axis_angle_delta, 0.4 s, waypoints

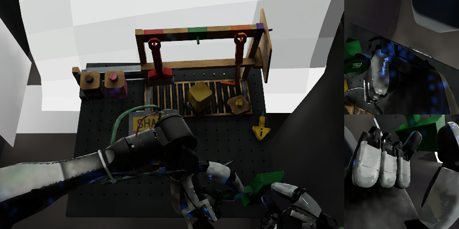R 287 -208 148, 94 0 -34, 32 -31 90, 25, tips 52 105 74, 54 54 78, 28 80 14, 41 79 -2, 54 79 -14. L 303 -136 118, 28 -85 -45, -32 35 -88, 18, tips 39 -95 72, 39 -51 74, 23 -73 15, 37 -72 0, 53 -72 -12. Camera 147 -12 851, 43 0 -90, -4 -100 -2

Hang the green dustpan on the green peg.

right position: 3.6 0.0 -1.3; rotation: 0.19 -0.58 0.79 2.8; gripper: 2.2; thumb: 0.0 -0.1 0.0; index: 0.0 0.1 0.0; middle: 0.0 0.0 0.0
left position: 0.0 0.0 0.1; rotation: 0.66 -0.38 0.65 0.1; gripper: 0.0; thumb: 0.0 0.0 0.0; index: 0.0 0.0 0.0
